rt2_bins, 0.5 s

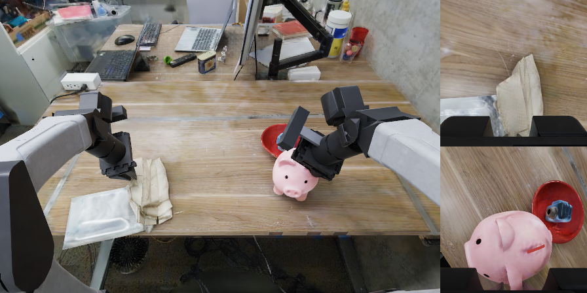R 311 -216 145, 45 19 -87, 81 -49 31, 22. L 331 253 102, 42 -8 -90, 18 -97 17, 10. Camera -73 25 639, 69 0 -72, -1 -100 -1

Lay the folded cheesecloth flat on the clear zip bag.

0 136 186 128 127 128 128 255 125 168 119 113 126 122 255
